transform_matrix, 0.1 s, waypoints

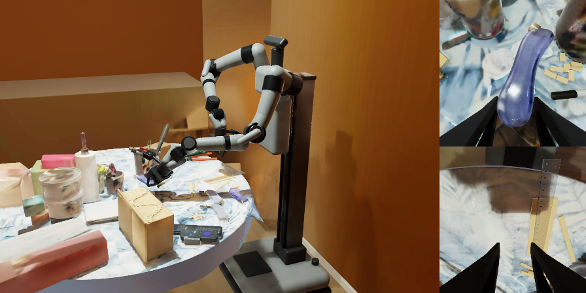R 272 5 103, 0 -1 -100, -21 98 -1, 38. L 626 109 52, 44 -48 -76, -75 -66 -3, 43. Camera 908 1767 825, -32 -88 -34, -94 34 0
right matrix: -0.978 -0.208 -0.002 0.272 -0.208 0.978 -0.011 0.005 0.004 -0.011 -1.000 0.103; gripper: 0.038
left matrix: 0.486 -0.755 0.441 0.626 -0.587 -0.655 -0.475 0.109 0.648 -0.028 -0.761 0.052; gripper: 0.043

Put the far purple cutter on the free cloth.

right matrix: -0.979 -0.204 -0.005 0.273 -0.204 0.979 -0.014 0.004 0.007 -0.013 -1.000 0.103; gripper: 0.039
left matrix: 0.494 -0.758 0.426 0.610 -0.584 -0.652 -0.483 0.129 0.644 -0.009 -0.765 0.053; gripper: 0.000
